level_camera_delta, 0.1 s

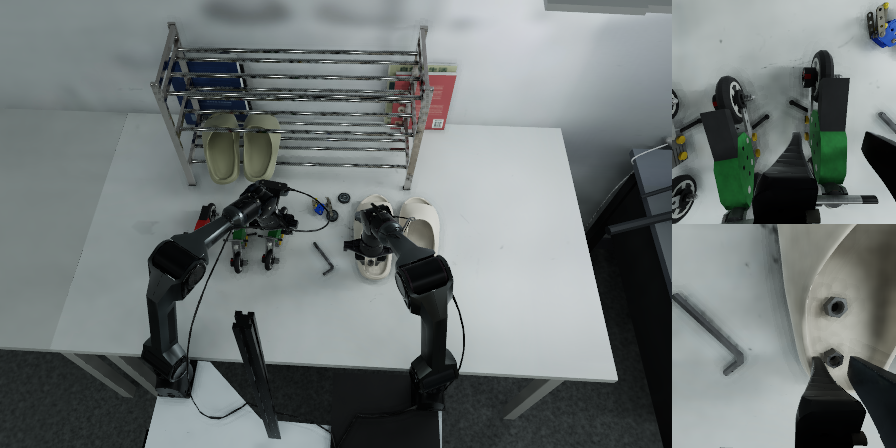R 72 1308 662, 0 100 0, 100 0 -9, 28. L -180 1268 742, 5 97 24, 97 0 -22, 61. Camera 1351, -1 86 51, 100 1 0

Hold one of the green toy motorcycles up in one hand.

R501517500500500499499 L501518505500498499499
